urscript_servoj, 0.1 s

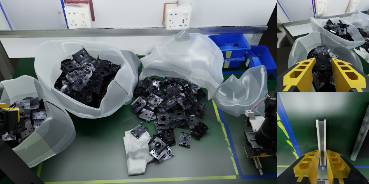R joints -21 98 54 -47 0 -21, 252 -329 12, -1 1 -100, 0 -100 -1, 15. L joints 51 84 63 -42 58 58, 309 388 206, 81 -34 -47, -38 -92 1, 36. Camera -132 55 776, 65 -2 -76, -4 -100 0
servoj([-0.3749, 1.7099, 0.9385, -0.8167, 0.0054, -0.3714]) # right
rq_move(215) # right
servoj([0.8852, 1.4612, 1.0970, -0.7305, 1.0176, 1.0083]) # left
rq_move(158) # left

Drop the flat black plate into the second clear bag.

servoj([-0.3749, 1.7101, 0.9394, -0.8179, 0.0049, -0.3702]) # right
rq_move(145) # right
servoj([0.8854, 1.4622, 1.0944, -0.7281, 1.0173, 1.0081]) # left
rq_move(99) # left
